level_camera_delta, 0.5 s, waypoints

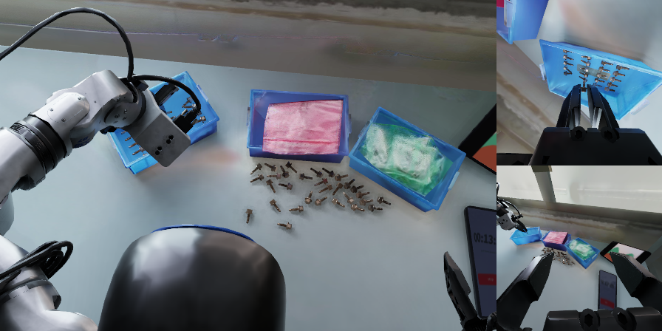R 261 676 113, -27 26 92, 96 4 27, 82. L -129 814 331, 21 95 25, -72 32 -62, 8. Camera 880, 0 95 30, 100 0 0

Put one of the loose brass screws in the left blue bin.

L500499501501500500514
